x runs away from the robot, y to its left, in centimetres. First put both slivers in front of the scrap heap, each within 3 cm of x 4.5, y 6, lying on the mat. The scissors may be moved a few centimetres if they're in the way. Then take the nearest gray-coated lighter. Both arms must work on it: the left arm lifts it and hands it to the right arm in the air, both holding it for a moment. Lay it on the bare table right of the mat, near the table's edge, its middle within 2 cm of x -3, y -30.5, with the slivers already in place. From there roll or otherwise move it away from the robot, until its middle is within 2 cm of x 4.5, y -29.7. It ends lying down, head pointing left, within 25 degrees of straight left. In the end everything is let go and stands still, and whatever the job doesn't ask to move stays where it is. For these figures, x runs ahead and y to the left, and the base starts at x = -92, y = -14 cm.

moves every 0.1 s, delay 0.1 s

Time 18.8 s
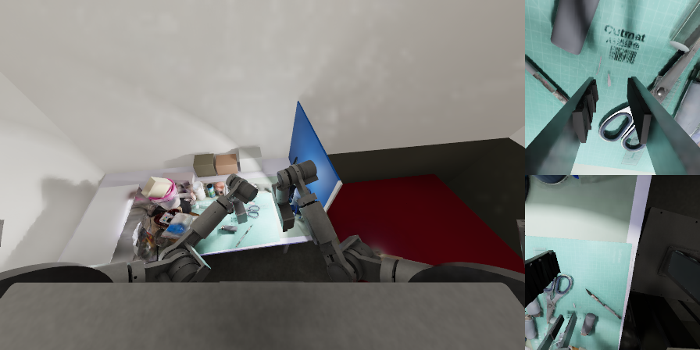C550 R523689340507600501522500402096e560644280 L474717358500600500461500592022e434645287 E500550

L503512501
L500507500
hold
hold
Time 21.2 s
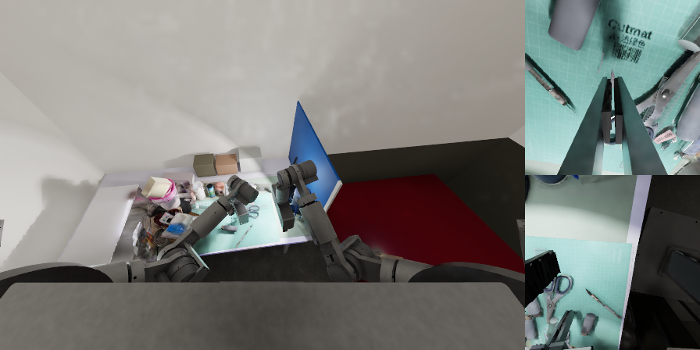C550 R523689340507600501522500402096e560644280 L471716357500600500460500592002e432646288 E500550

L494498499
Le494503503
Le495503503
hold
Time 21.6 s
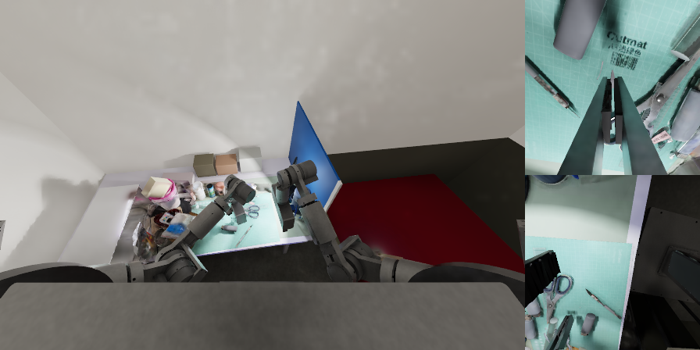C550 R523689340507600501522500402096e560644280 L469715357500600500461500592002e430648287 E500550

hold
hold
hold
hold
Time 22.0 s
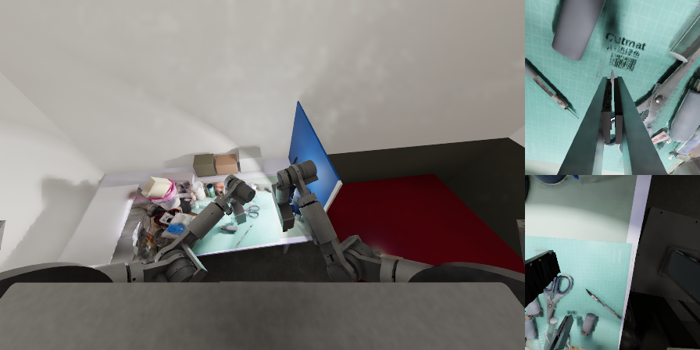C550 R523689340507600501522500402096e560644280 L469715357500600500461500592002e429648287 E500550

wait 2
L494501499500502500498
L488501498500504500498
L474500495500508500498
L462500493500511500498
L456502491500512500498
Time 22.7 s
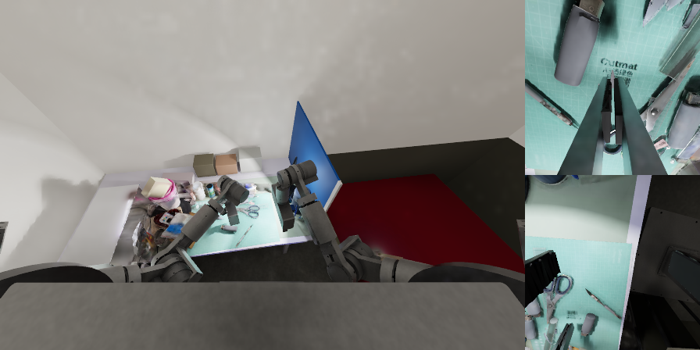C550 R523689340507600501522500402096e560644280 L459715355500600500472500596002e423653285 E500550

L453502491500514500498e459523493
L466513494500510500498e462518497
L478522497501505501498
L490518497
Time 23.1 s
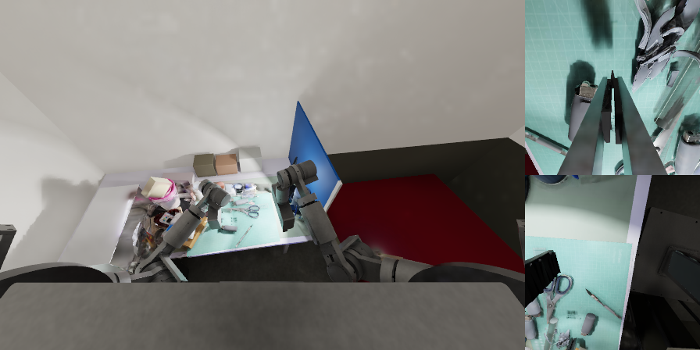C550 R523689340507600501522500402096e560644280 L444719352500600501487499599003e411659282 E500550

L497512499
L499506500499500500514
L500502500500500500509e490502506
Le490502505
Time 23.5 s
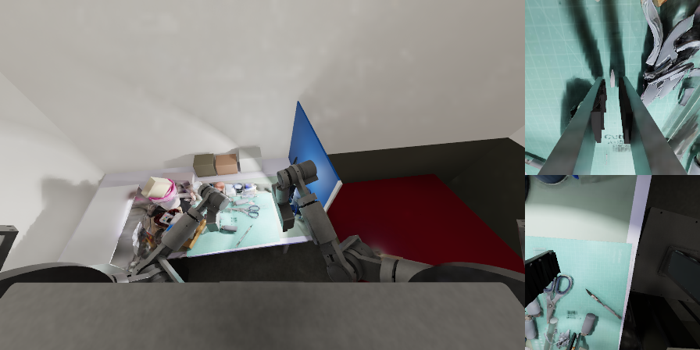C550 R523689340507600501522500402096e560644280 L444722352500600500487500599012e409661281 E500550

hold
hold
hold
hold
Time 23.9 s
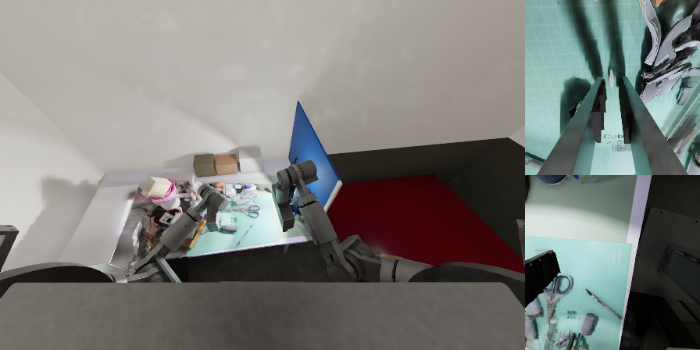C550 R523689340507600501522500402096e560644280 L443722352500600501487499599011e407661282 E500550

hold
L500495500
L500488500
L512482501
L523479501500501500500
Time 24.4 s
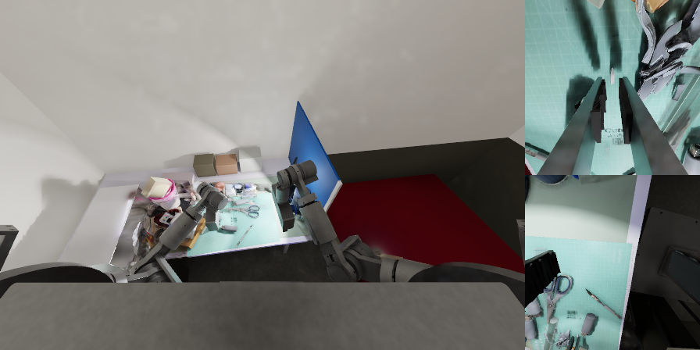C550 R523689340507600501522500402096e560644280 L445718352500600500487500599011e409660283 E500550

L537488502500502500505e518489514
L549498503500502500505e522486516
L546502503500502500505
L542502502500502500500
